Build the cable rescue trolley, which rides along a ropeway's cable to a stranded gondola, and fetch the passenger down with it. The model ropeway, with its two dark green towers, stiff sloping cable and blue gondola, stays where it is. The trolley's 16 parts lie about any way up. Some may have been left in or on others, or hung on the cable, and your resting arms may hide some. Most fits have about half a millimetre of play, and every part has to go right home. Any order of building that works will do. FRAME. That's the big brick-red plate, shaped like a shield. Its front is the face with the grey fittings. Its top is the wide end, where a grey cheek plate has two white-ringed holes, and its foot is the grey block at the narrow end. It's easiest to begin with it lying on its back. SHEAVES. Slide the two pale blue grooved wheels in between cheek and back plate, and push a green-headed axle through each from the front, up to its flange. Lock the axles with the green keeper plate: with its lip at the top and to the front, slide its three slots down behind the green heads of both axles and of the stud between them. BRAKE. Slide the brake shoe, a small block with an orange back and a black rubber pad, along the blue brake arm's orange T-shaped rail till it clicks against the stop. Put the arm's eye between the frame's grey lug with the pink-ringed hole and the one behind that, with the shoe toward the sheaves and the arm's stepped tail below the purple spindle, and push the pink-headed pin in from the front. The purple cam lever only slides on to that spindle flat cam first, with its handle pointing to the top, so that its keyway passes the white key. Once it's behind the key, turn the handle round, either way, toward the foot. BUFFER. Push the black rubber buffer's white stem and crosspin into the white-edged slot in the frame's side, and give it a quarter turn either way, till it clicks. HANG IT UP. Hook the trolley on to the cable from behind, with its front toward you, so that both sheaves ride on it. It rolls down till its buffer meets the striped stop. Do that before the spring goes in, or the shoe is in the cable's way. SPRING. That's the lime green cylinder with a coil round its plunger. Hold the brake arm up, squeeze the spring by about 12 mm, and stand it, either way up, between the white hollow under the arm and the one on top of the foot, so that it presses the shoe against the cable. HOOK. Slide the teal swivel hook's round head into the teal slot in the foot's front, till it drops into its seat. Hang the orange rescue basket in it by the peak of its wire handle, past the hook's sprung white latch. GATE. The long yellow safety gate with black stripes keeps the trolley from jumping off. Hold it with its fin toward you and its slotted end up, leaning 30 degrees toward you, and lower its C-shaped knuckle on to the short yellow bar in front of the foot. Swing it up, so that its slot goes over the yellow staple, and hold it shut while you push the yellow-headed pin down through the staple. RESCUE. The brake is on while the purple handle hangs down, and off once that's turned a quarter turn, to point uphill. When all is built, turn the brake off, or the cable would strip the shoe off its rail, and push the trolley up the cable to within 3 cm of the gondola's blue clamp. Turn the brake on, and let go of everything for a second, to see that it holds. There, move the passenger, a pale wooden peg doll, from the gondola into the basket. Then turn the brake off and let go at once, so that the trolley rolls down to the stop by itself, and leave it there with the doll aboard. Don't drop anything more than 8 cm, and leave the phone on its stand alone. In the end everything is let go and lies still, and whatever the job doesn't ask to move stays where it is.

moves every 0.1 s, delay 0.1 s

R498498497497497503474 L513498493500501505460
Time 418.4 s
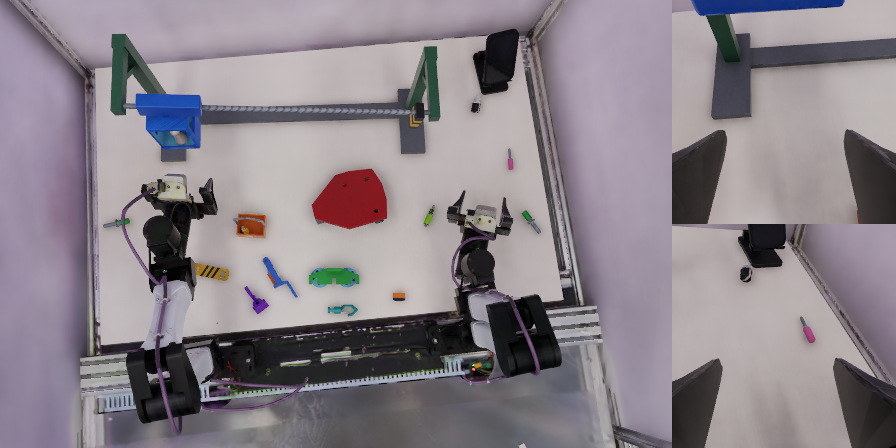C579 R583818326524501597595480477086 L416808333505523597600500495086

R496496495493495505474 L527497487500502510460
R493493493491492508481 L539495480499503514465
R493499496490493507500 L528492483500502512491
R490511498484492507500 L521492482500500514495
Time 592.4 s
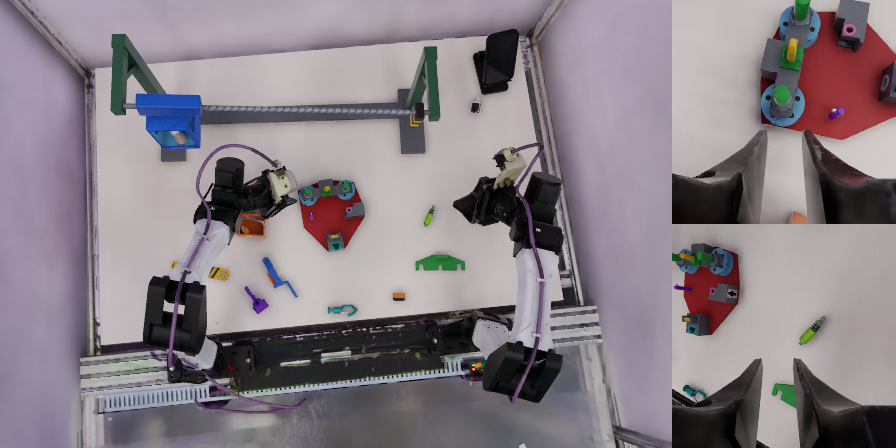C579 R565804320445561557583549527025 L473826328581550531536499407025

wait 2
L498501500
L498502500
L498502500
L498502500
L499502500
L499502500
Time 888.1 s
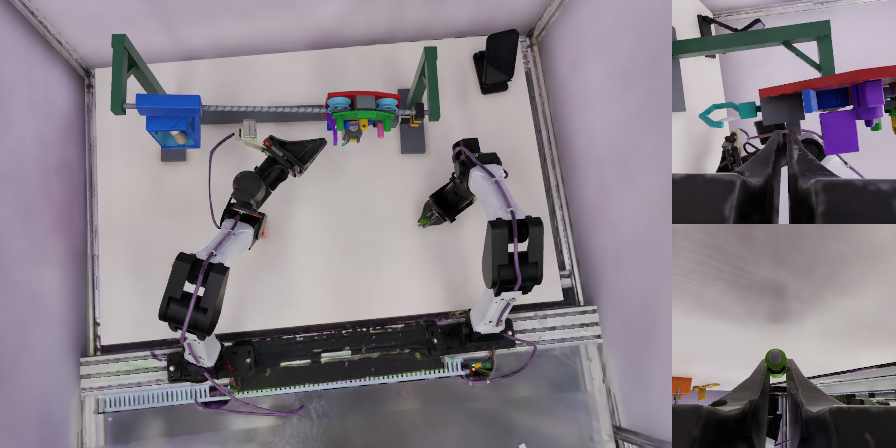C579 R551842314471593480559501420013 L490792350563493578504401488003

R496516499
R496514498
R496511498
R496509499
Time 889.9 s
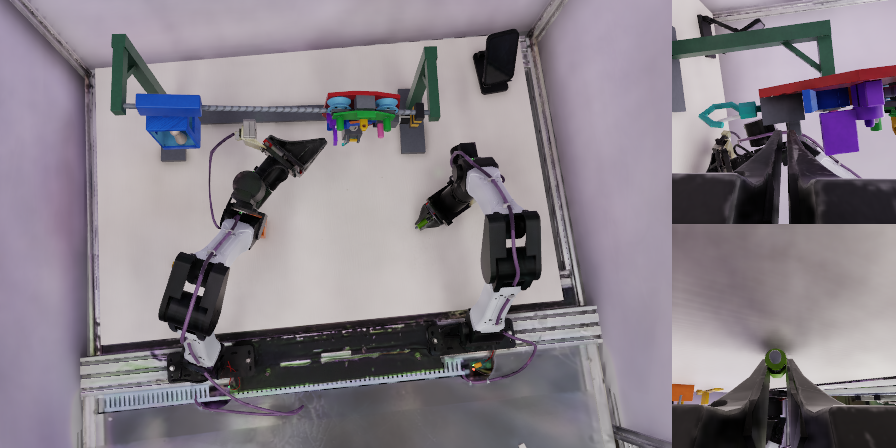C579 R550847314469593480558501418013 L490792350563493578504401488003

R501503501
R500502501
hold
hold
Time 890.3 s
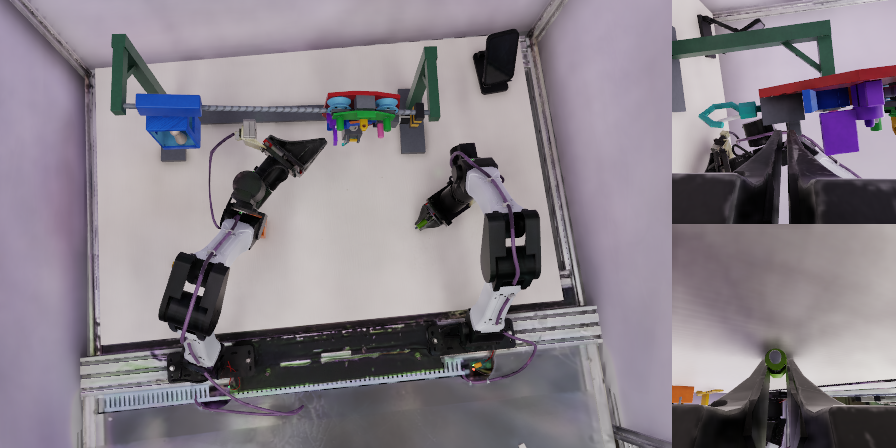C579 R550847314469593480558502418013 L490792350563493578504401488003

R500501500500500500514
R500501500500500500512
R500501500500500500511
hold
hold
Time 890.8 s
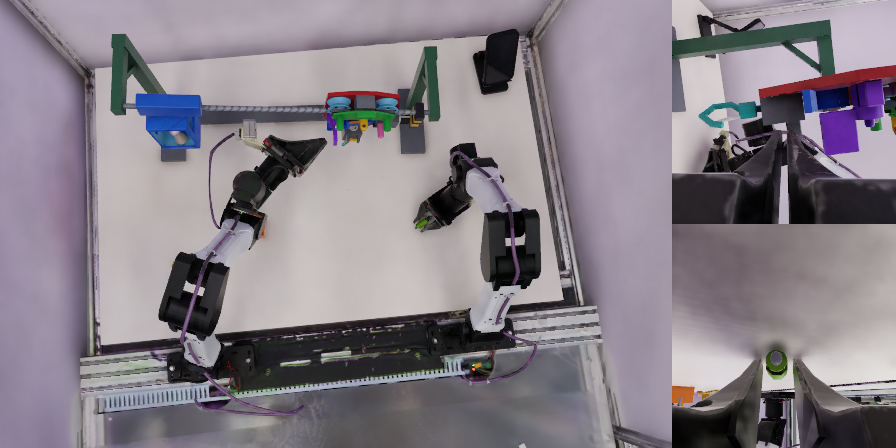C579 R550848314469593480558502418024 L490792350563493578504401488003

hold
R505483502
R509465504
R512448506
R514434510
R510445505
R507462498
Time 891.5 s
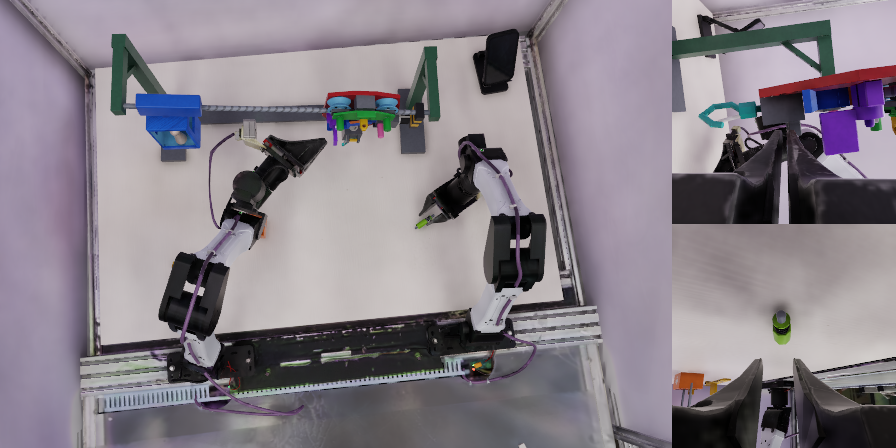C579 R553838318468593480556501417024 L490792350563493578504401488003

R503479492
R503487493
R502488498
R502489500502498499500
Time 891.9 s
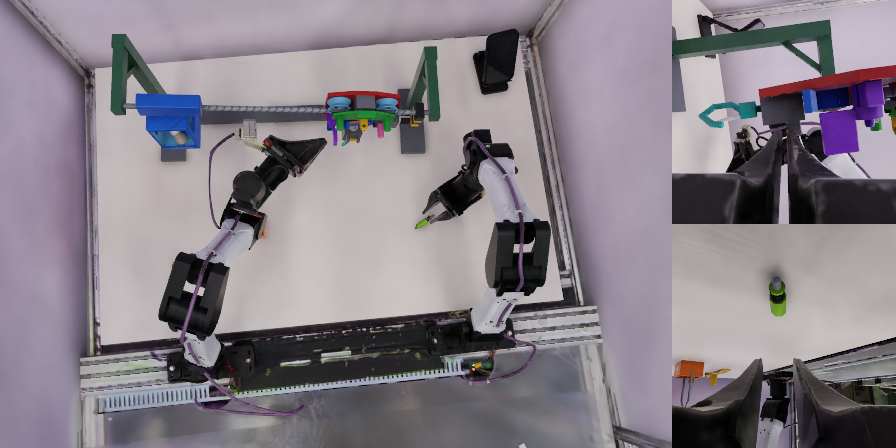C579 R554833316468592478556500417024 L490792350563493578504401488003

R502489501503498499500
R502491503503499499500
R502493502503499499500
R502498501
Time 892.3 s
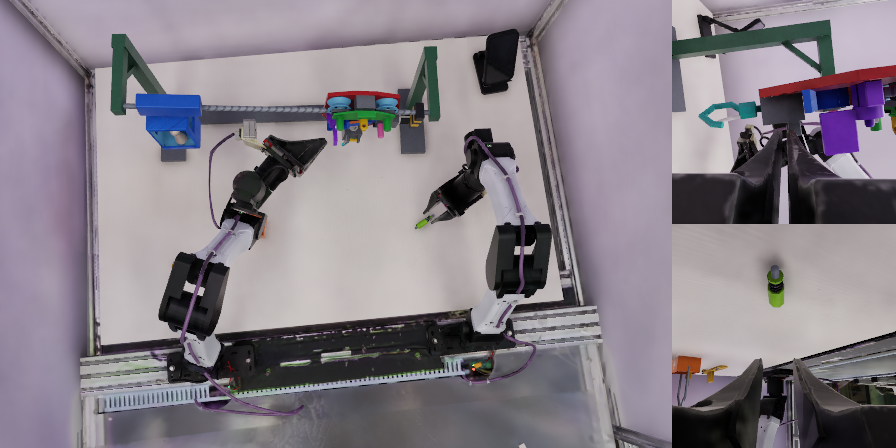C579 R554830317468593480557502418024 L490792350563493578504401488003

R502501500
R501502500
R501502500
R500502500
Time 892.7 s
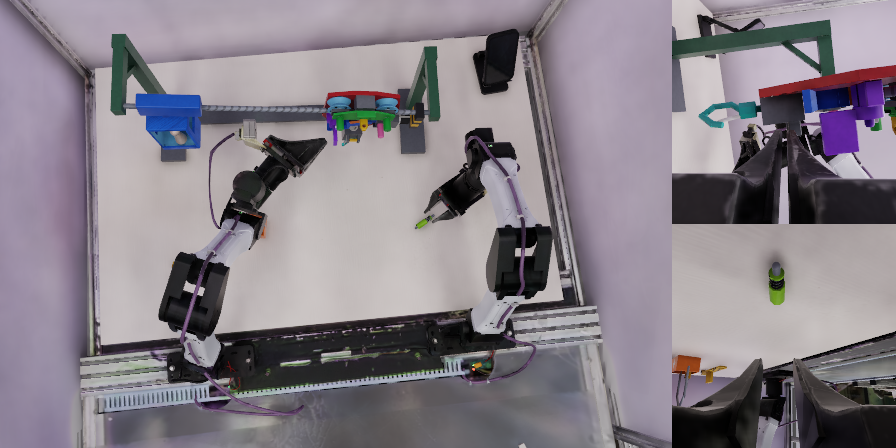C579 R554830317469593480558502418024 L490792350563493578504401488003

hold
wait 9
R500502487500492501514
R500502474501484501514
R501502463502476501510
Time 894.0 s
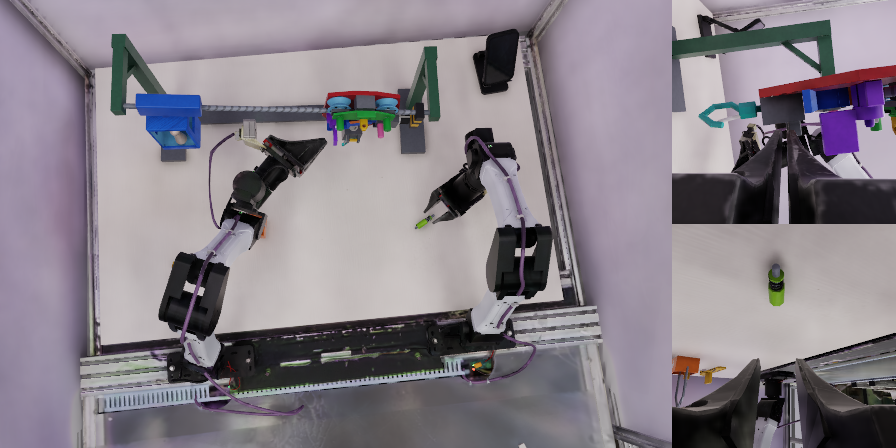C579 R555831314469593478560501420037 L490792350563493578504401488003

R502498459504472501500
R501496463505469502500
R501497465505469502500
R502499471504468502500
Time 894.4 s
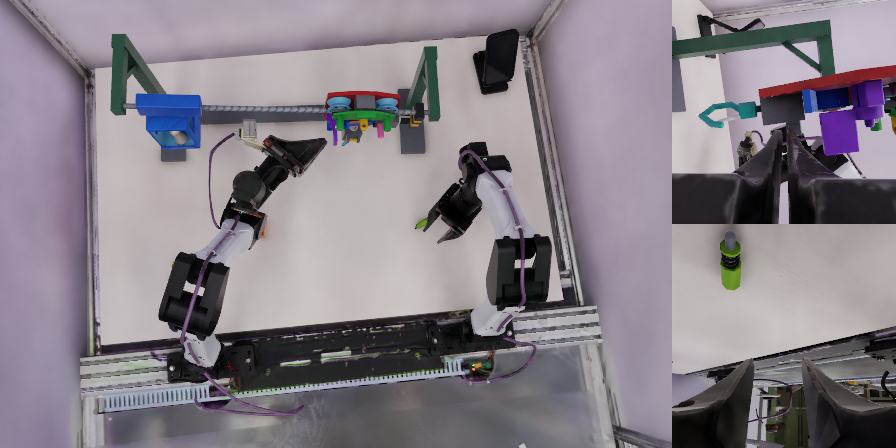C579 R555831305473593475576504435038 L490792350563493578504401488003

R502500474503468502500
R501499483503468502500
R501499488502468502500
R501498493502468501500
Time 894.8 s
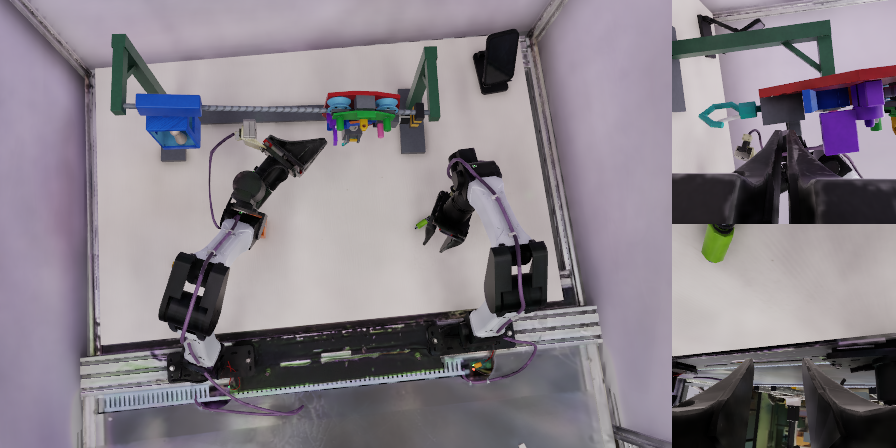C579 R555831299479594472591509459038 L490792350563493578504401488003

R501497497502468501500
R500498502502469501500
R500499503501469501500
R501500503500469501500
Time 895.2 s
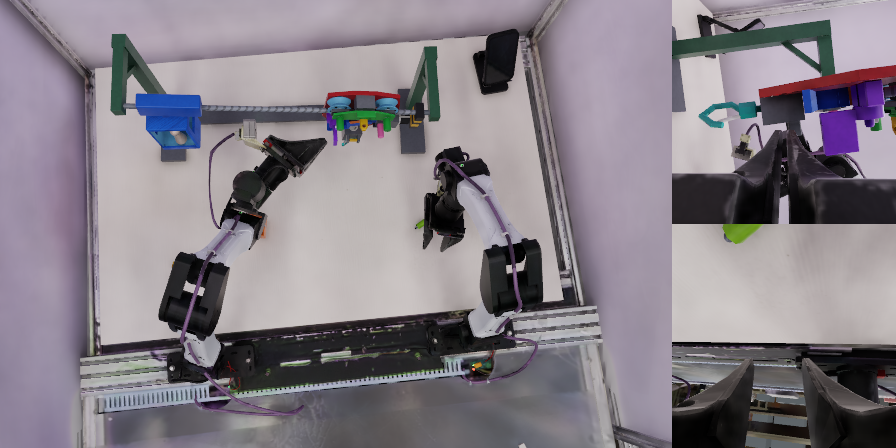C579 R554831299485595471598511487038 L490792350563493578504401488003

R501499503500468501500
R501499504501468501500
R501499504501468500500
R501499504501468500500
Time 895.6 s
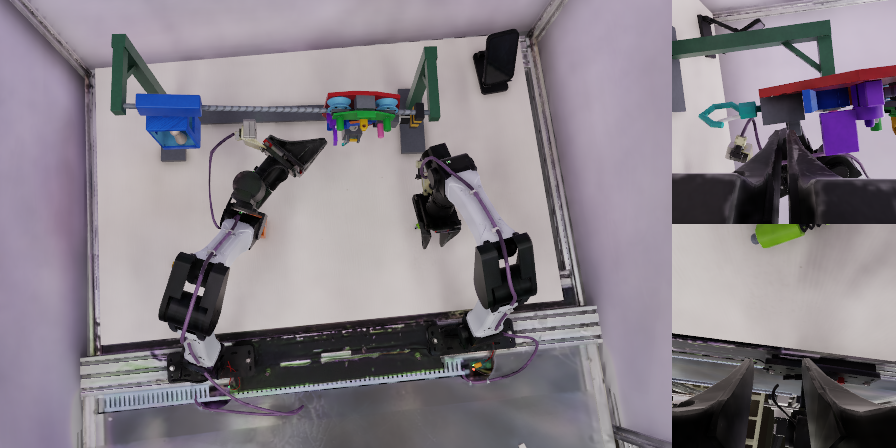C579 R554831300492595471598513515038 L490792350563493578504401488003

R501499504500468500500
R501500505500468500500
R501500505501468500500
R500500505501468500500
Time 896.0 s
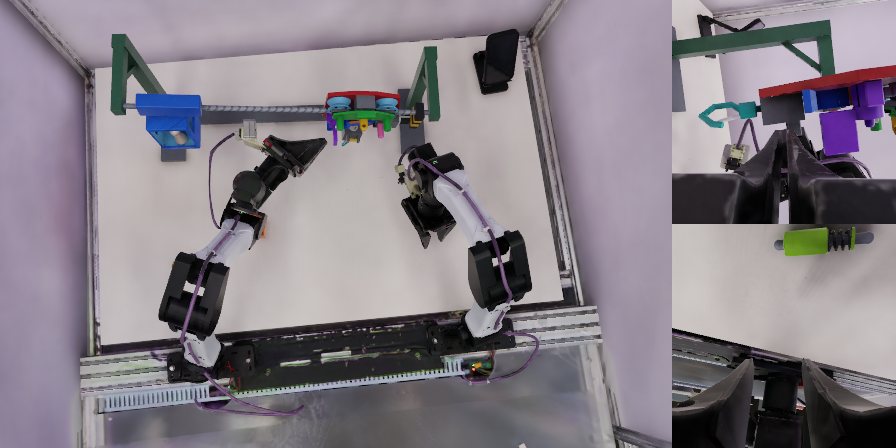C579 R553831302500596473588513545038 L490792350563493578504401488003

R500499506501468501500
R499499508502468501500
R499499509502469501500
R499499509502469501500
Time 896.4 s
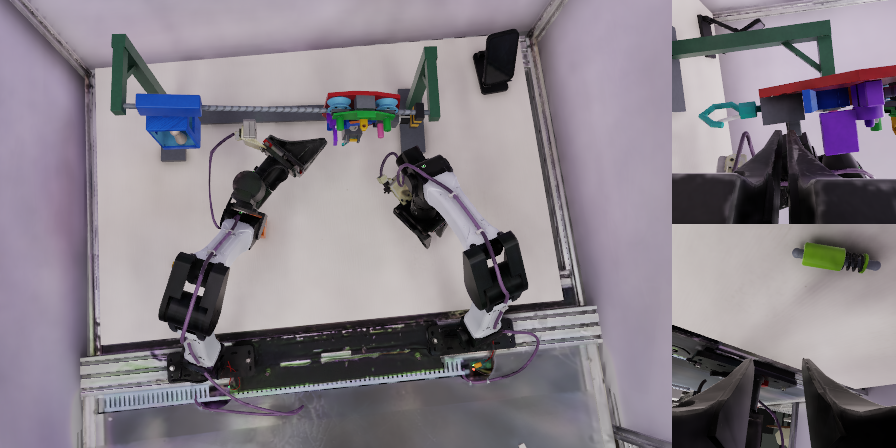C579 R553831303505597475574513566038 L490792350563493578504401488003

R498499510503468501500
R498499512504468501500
R497499512504468502500
R497499512504468502500
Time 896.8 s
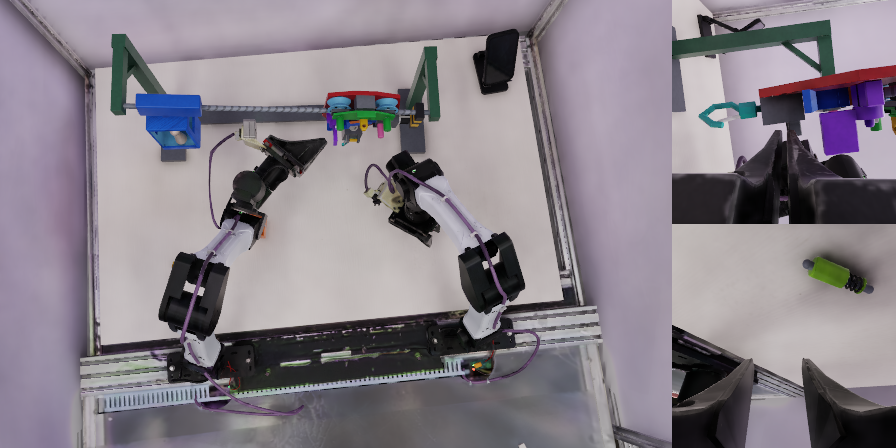C579 R553832304511597479553513584038 L490792350563493578504401488003

R497498511505468502500
R498498510505468502500
R498498509505468502500
R498498510505468502500
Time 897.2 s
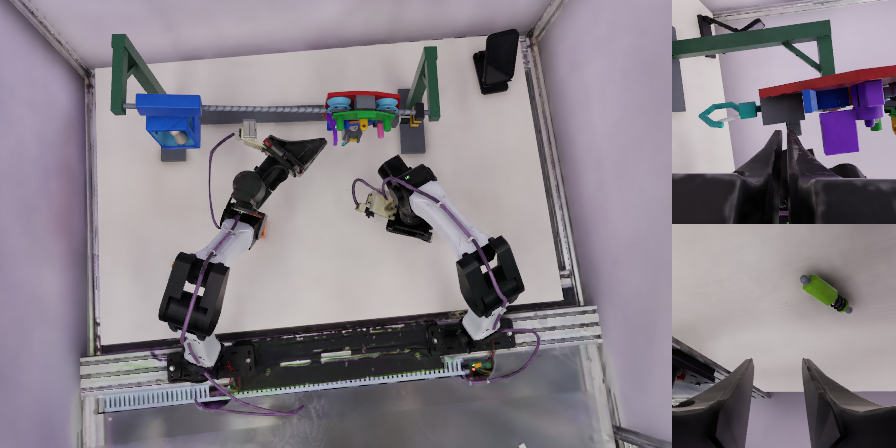C579 R552832307514598485527511596038 L490792350563493578504401488003

R497498510505467502500
R496498510505467502500
R495498510505467502500
R495498511505467502500
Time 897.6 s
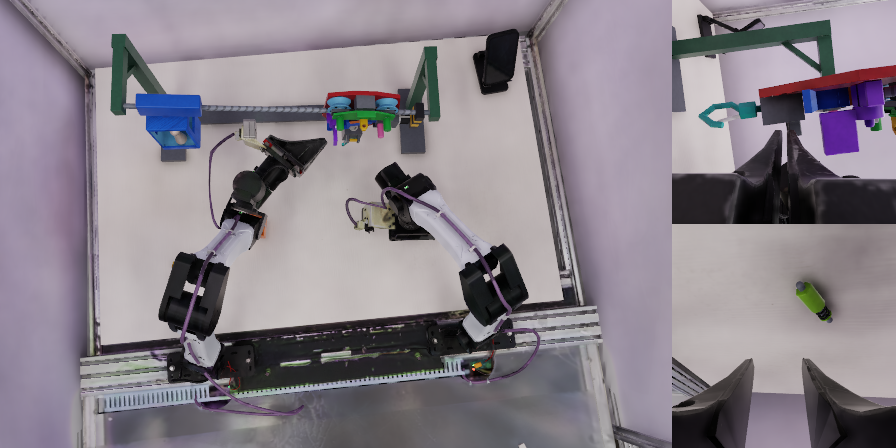C579 R552832309514599493499508600038 L490792350563493578504401488003

R495499511505468501500
R495499511505468501500
R494499511505467501500
R494499511505467501500
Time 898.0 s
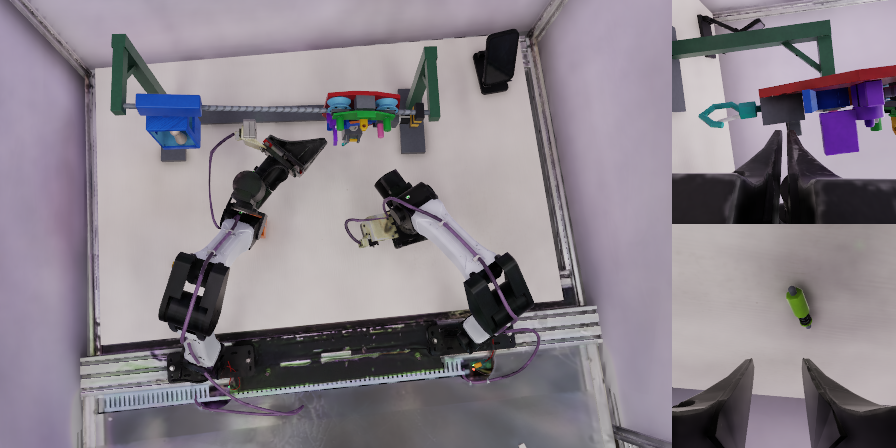C579 R551832311513599500472504596038 L490792350563493578504401488003

R493498511505467502500
R494498509504475501500
R494498507503483501500
R495499506502490500500
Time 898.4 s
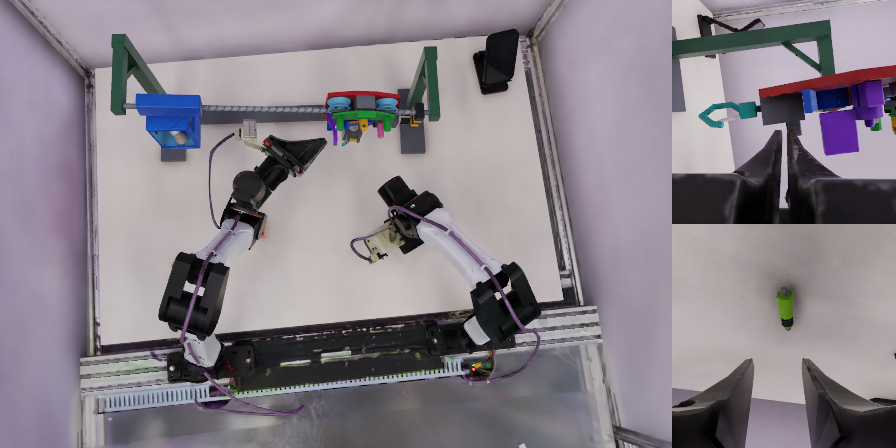C579 R550832313511599506449500586038 L490792350563493578504401488003

R496500503501494500500
R497500501501496500500
R498500501501497499500
hold
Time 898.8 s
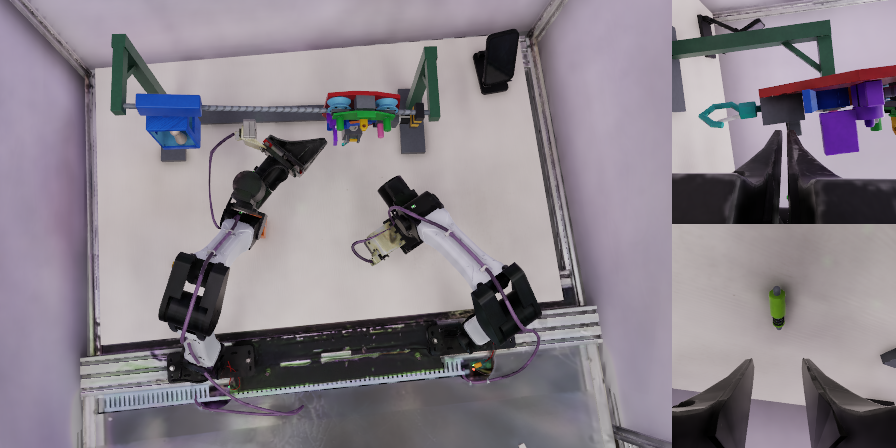C579 R550832314510599507444499583038 L490792350563493578504401488003

hold
hold
hold
hold
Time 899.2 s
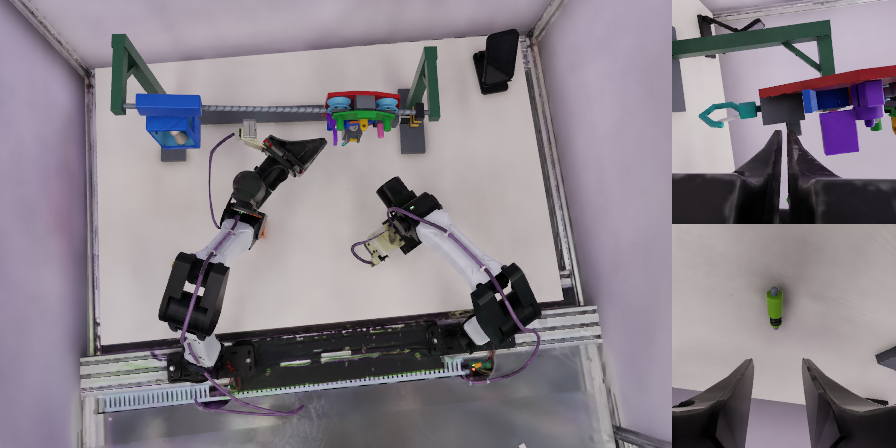C579 R549832314511599508443499582038 L490792350563493578504401488003

R502512500499501501492
R504522501499501501492
R505529502499501501494
R503527504
R502525506
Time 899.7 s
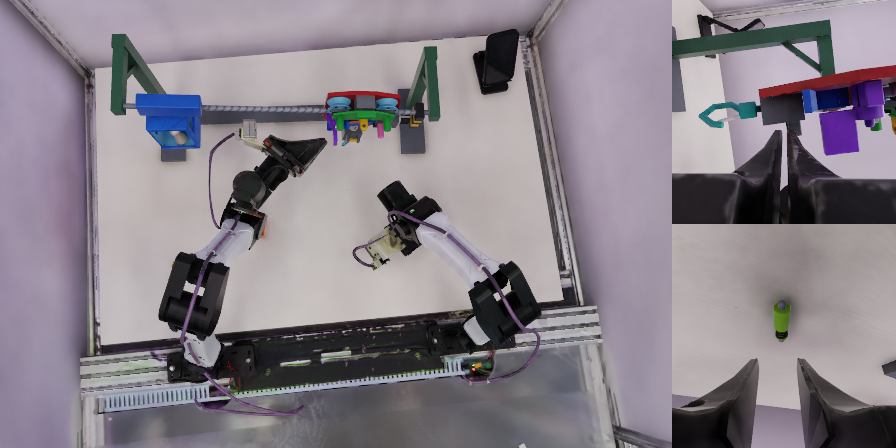C579 R550837313511599508442500581031 L490792350563493578504401488003

R501522506
R501520505
R501518504
R501516503
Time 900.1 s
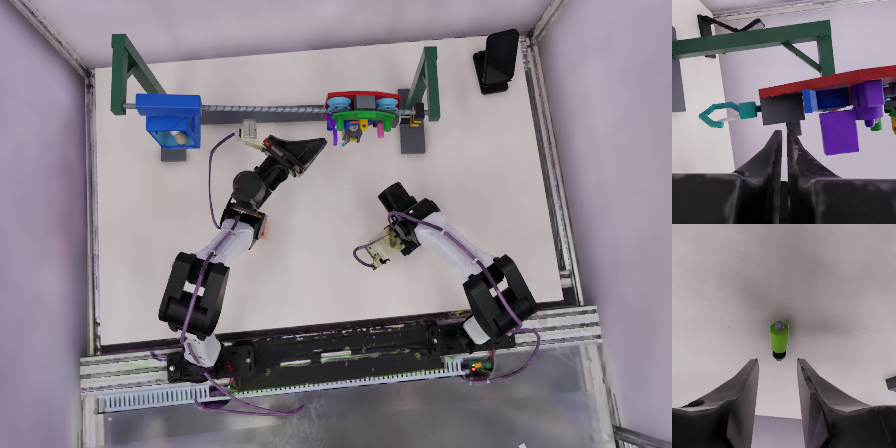C579 R550842314510599509442499581031 L490792350563493578504401488003

R501513502
R502513502
R503514501
R503514501498502500500
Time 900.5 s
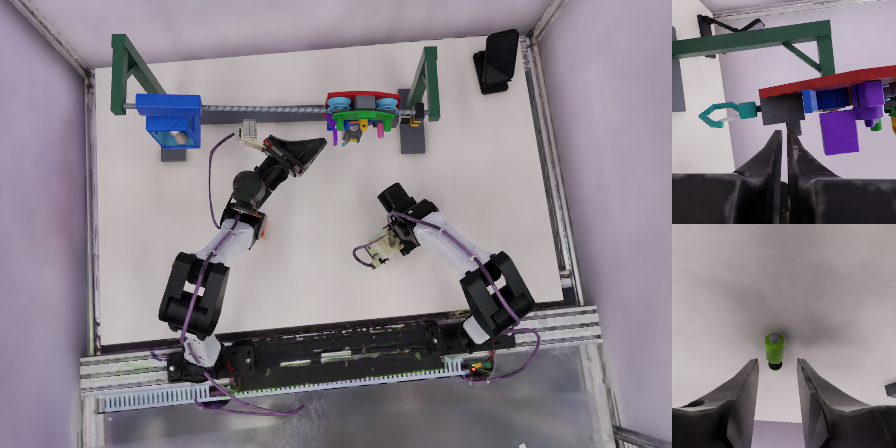C579 R550844315510599510442497581031 L490792350563493578504401488003

R503512500498502500500
R503509500498502500500
R503507500498502500500
R503507500498502500500
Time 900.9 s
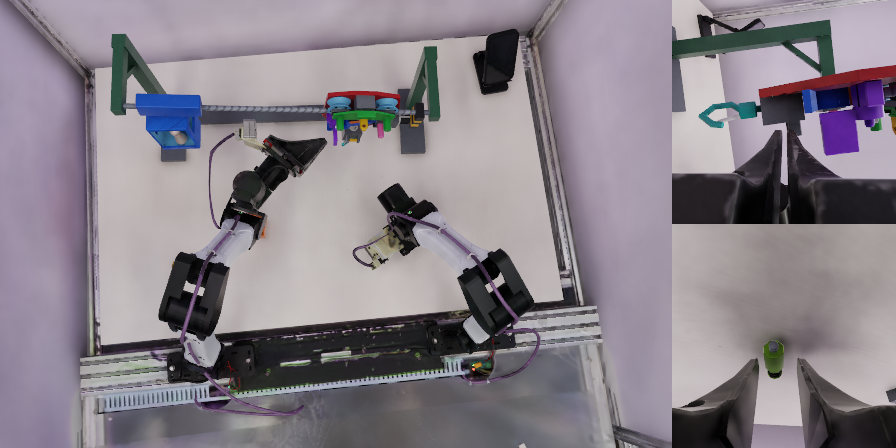C579 R550846315509599510442497581031 L490792350563493578504401488003

R503507499497502500500
R503506499498502500500
R502504499
hold
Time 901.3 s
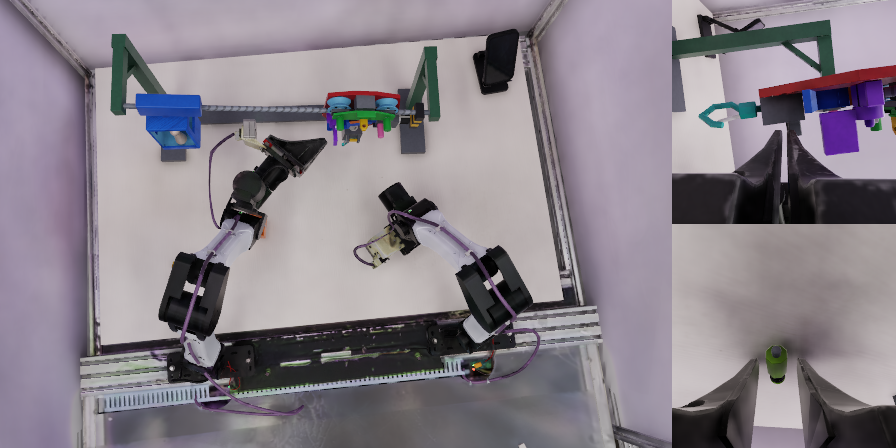C579 R551847315510599509443499582031 L490792350563493578504401488003

hold
hold
hold
R499500499499500500470
R499500499499500500470
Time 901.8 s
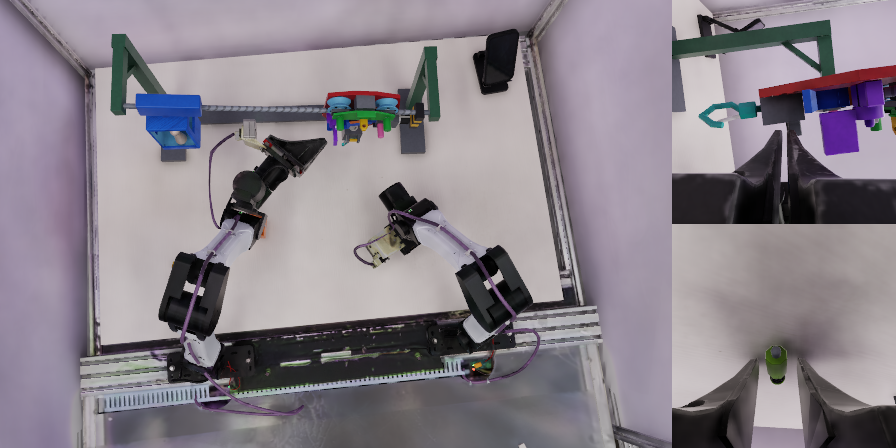C579 R551847315510599509443499582025 L490792350563493578504401488003

R499500499499500500482
R499500499499500500488
R499500499499500500488
R499500499499500500488
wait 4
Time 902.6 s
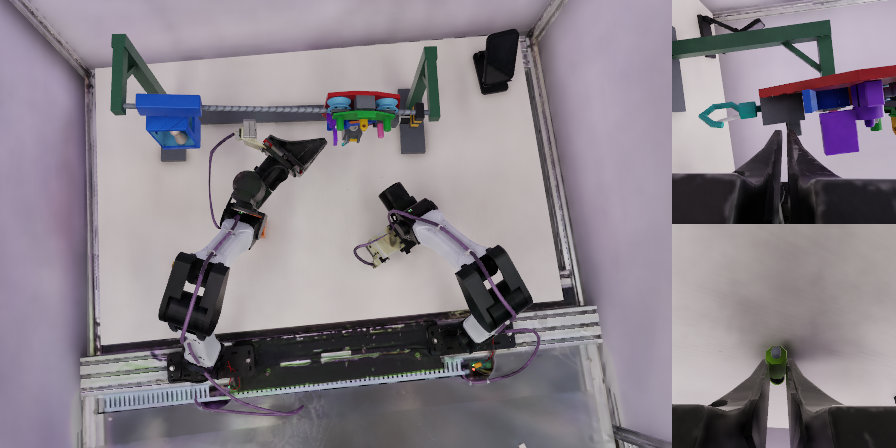C579 R551847315510599508443499582013 L490792350563493578504401488003

hold
hold
hold
R500485500500501501490
R499470500
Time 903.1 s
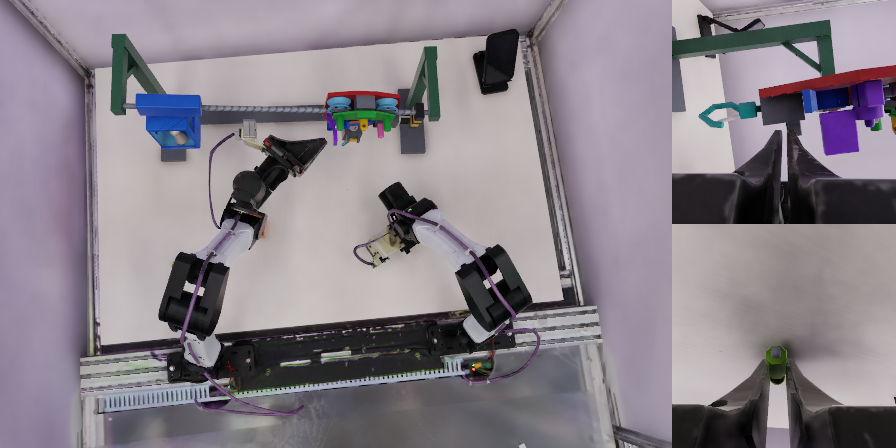C579 R551847315511599507443500582013 L490792350563493578504401488003

R499457501501501502490
R495452506506505507490
R492453507509509512490
R490461508510513516490
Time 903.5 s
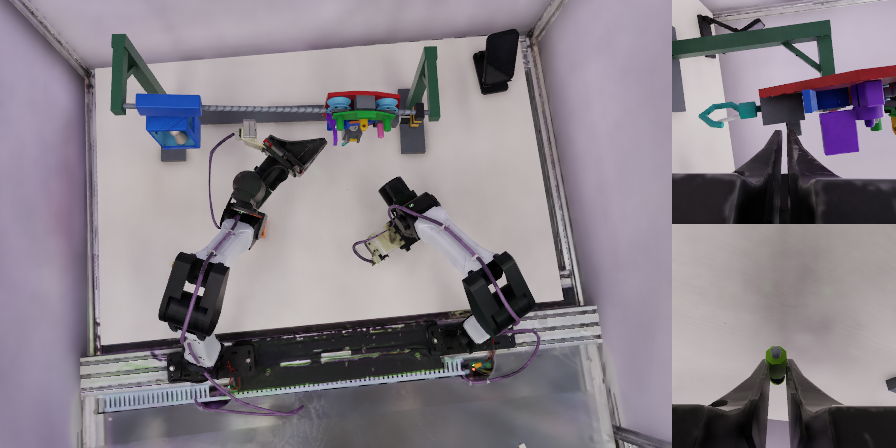C579 R549837315506600507445497584013 L490792350563493578504401488003

R488468510510515519490
R485471512511516521490
R482470515513517522490
R479469517515517524490
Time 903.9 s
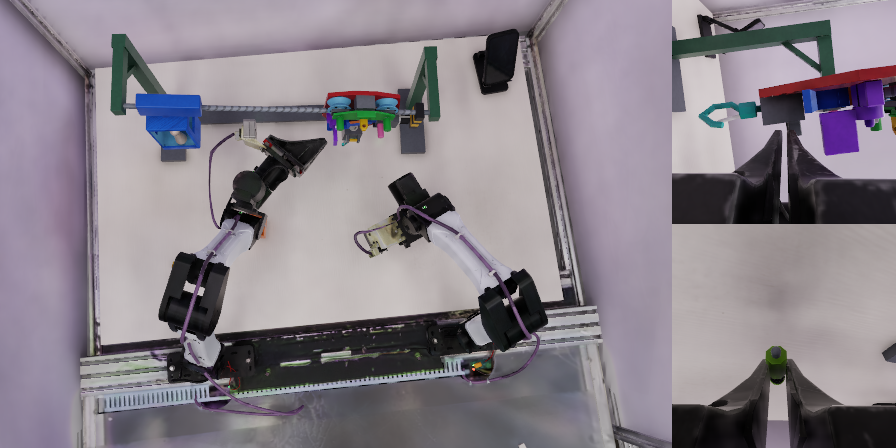C579 R547831315492599512459486590013 L490792350563493578504401488003

R478469519516518525490
R479470519515518525490
R480472518514518525490
R480473518514518524490
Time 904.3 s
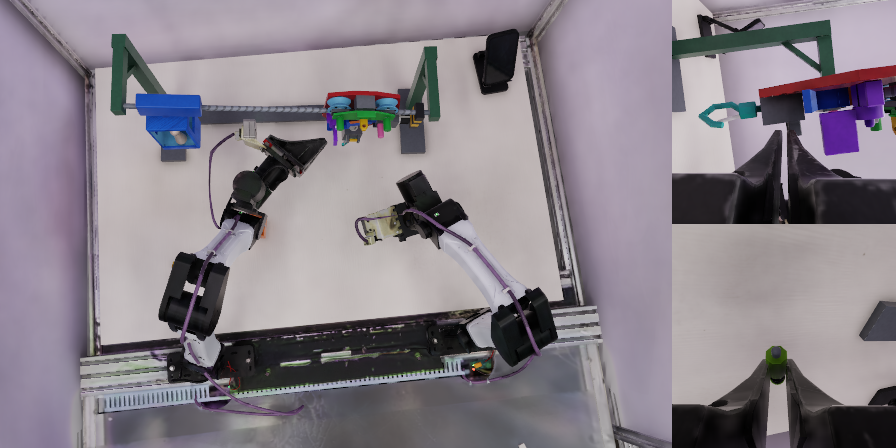C579 R543824318477595523476472593013 L490792350563493578504401488003

R480472518515518525490
R479470519516518525490
R478468519516518526490
R477466521516518526490
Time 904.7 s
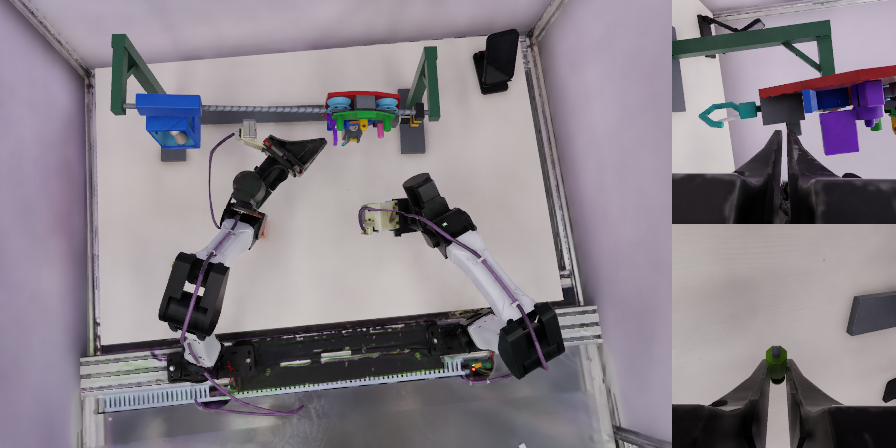C579 R539820320465587535498462593013 L490792350563493578504401488003

R478465521517518527490
R477464521517518527490
R476463520517518527490
R476460521518518527490
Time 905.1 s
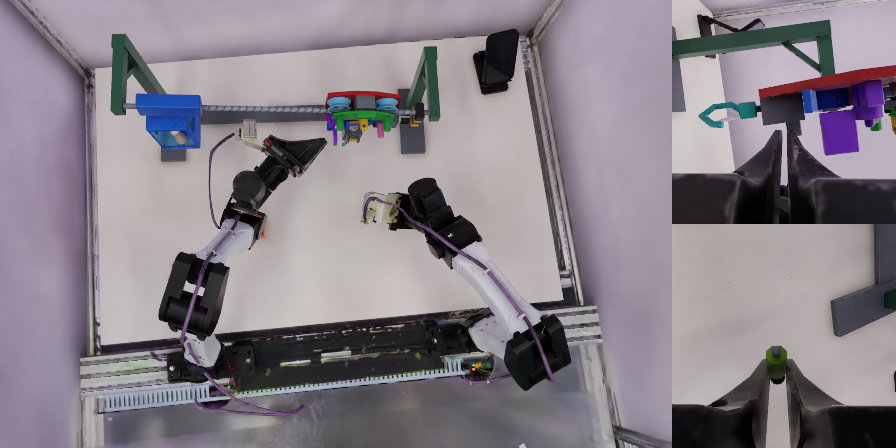C579 R534815322456576548521457588013 L490792350563493578504401488003

R478459522519519527490
R482458523519520527490
R483455524520521527490
R484453524520522528490
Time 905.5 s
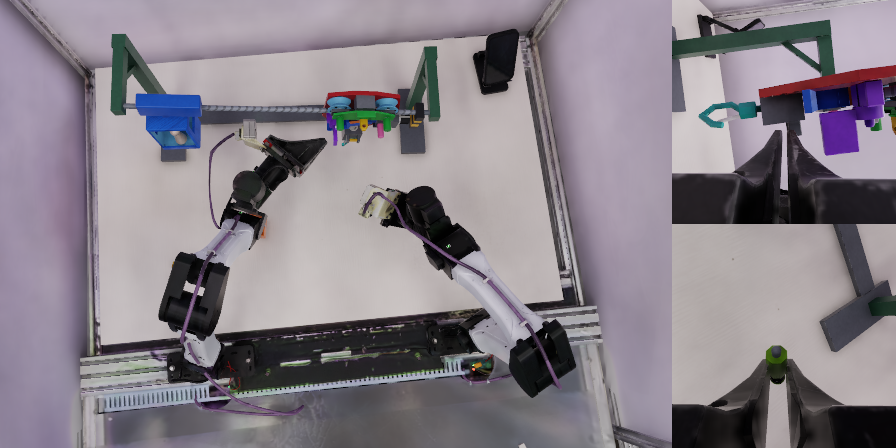C579 R528811325450562560542457580013 L490792350563493578504401488003

R484451523520522528490
R485450522520523529490
R487449522520523529490
R488449521520523530490
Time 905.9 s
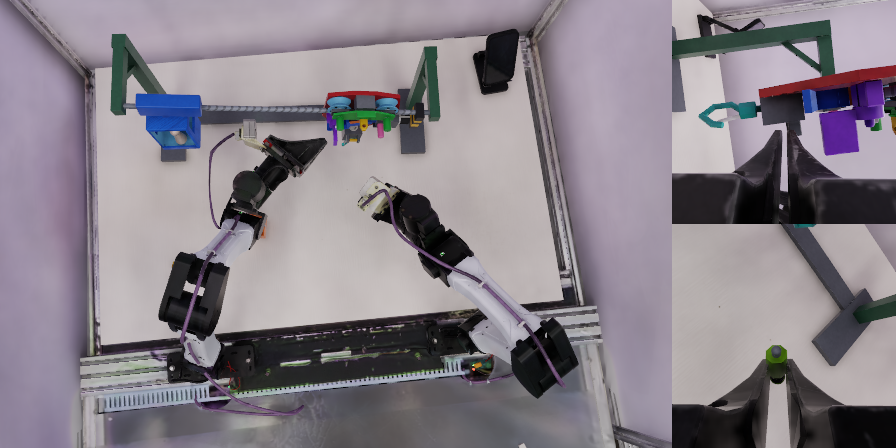C579 R523805328450547573561459568013 L490792350563493578504401488003

R490451521519524530490
R491453520519524530490
R492454519518524530490
R494454517518524531490
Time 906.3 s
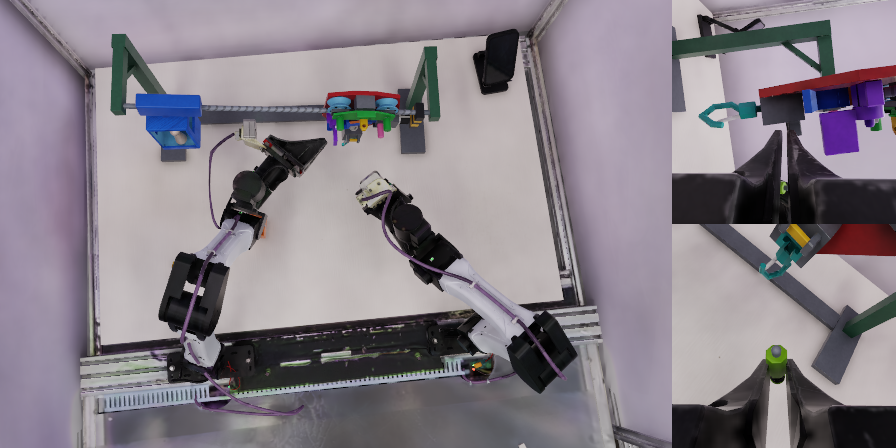C579 R517798332456529585579467552013 L490792350563493578504401488003

R495452516518524531490
R496451515518524532490
R496449515518524532490
R497445514519524533490
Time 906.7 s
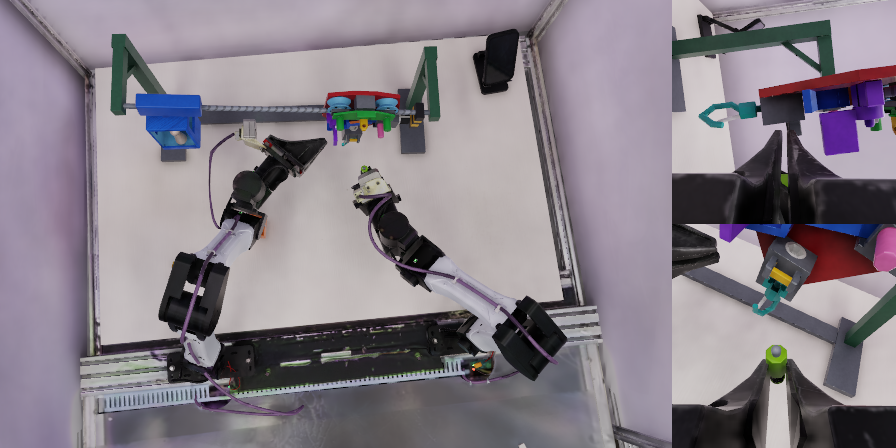C579 R512795336468513594592480534013 L490792350563493578504401488003

R496440514519524535490
R498439513519523534490
R501443511518521533490
R505451508515517528490
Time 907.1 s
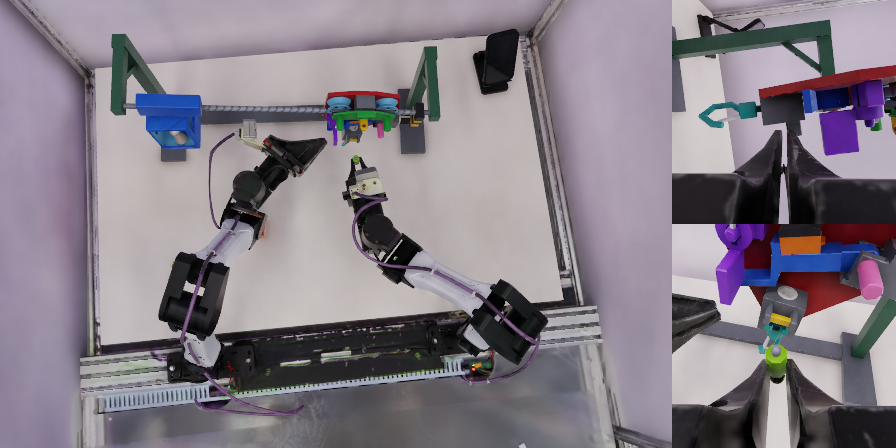C579 R507787340483497599598495517013 L490792350563493578504401488003

R509459507512513522490
R510464507510510518490
R509467507509508515490
R508472508507507513490
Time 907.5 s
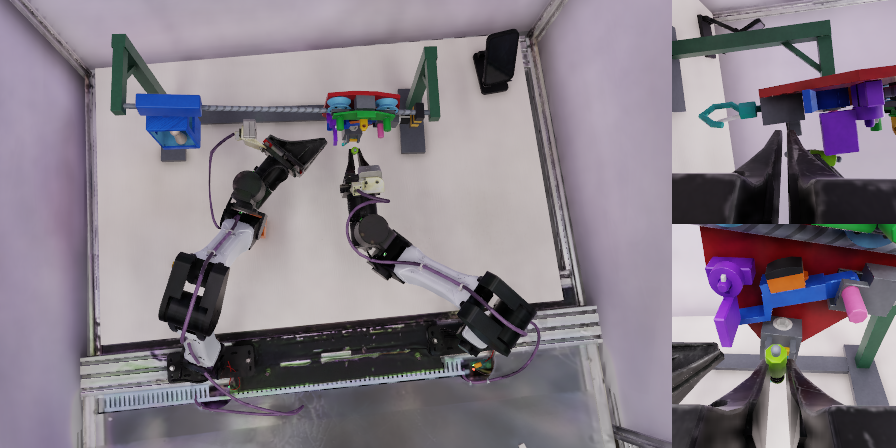C579 R507784342491491599599504510013 L490792350563493578504401488003

R509475509506506512490
R509476510506506511490
R510477508506505510490
R509479504506505509490
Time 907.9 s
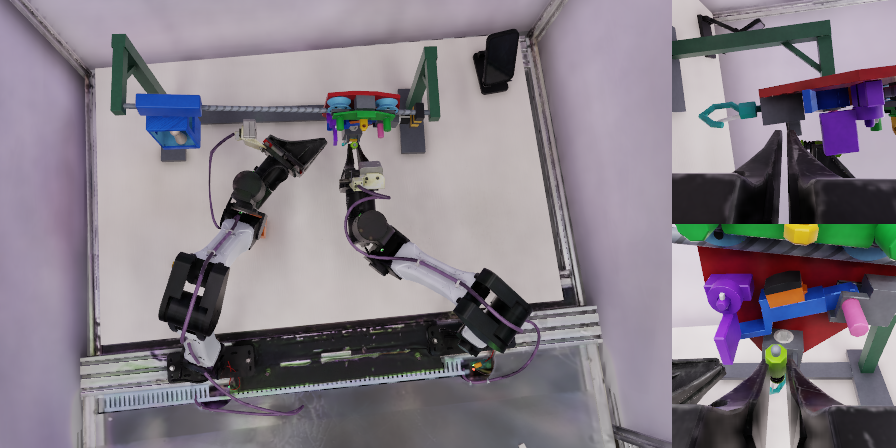C579 R507782345493490599599507508013 L490792350563493578504401488003

R508479501506504509490
R508478501506504509490
R508478501506504509490
R508478501506504509490
R507479500505504509490
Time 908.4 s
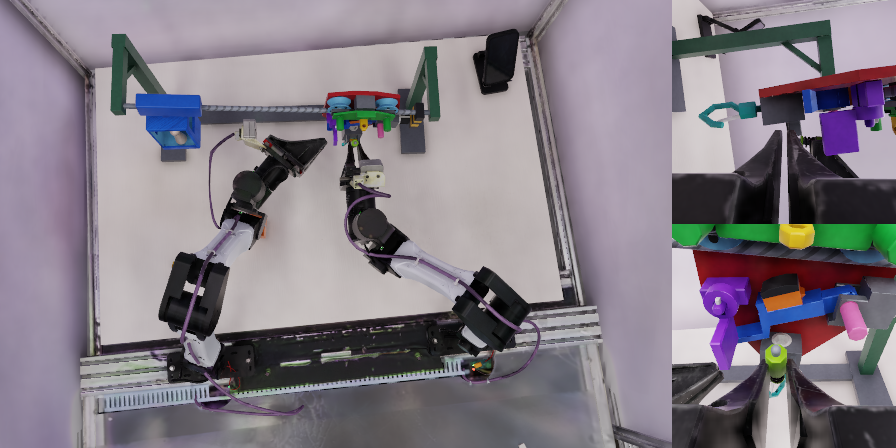C579 R507781345494488599599508507013 L490792350563493578504401488003

R506482500505503507490
R504487499503502505490
R503492499502501503490
R502496499
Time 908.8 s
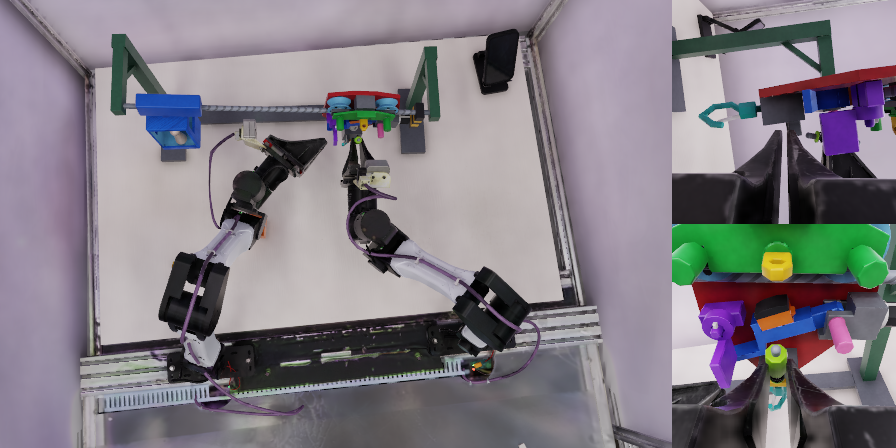C579 R509778346498485599599514504013 L490792350563493578504401488003

R501497499
R500498499
hold
hold
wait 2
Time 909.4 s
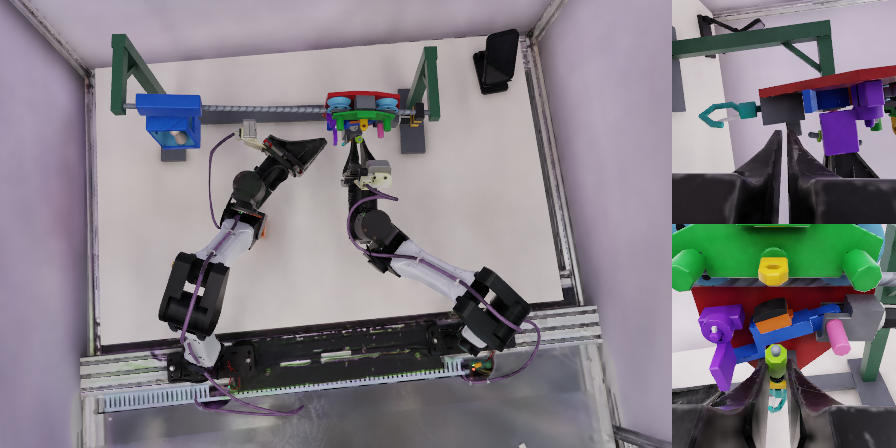C579 R509777346498484599599515504013 L490792350563493578504401488003

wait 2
R499502500
R499502500
R499502500 L504500505
R499502500 L508500509500500499500
L511499515
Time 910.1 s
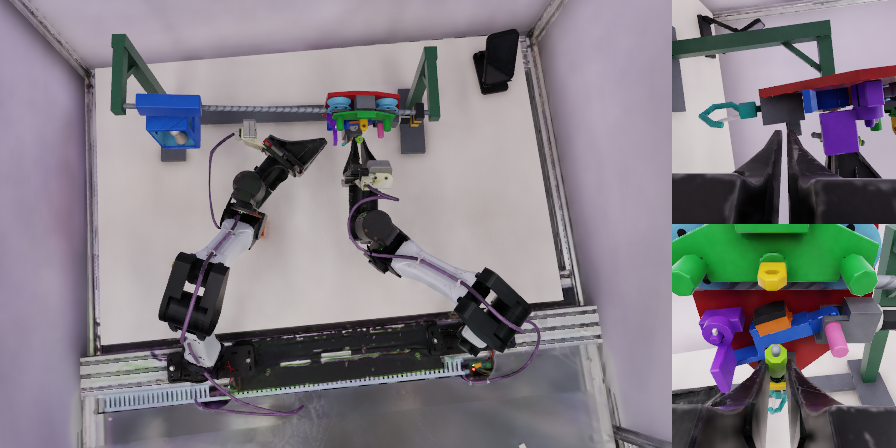C579 R509777345498484599599515504013 L490791351563493578503401488003

L512501518500499499500
L511502513
L508503507
L505504503
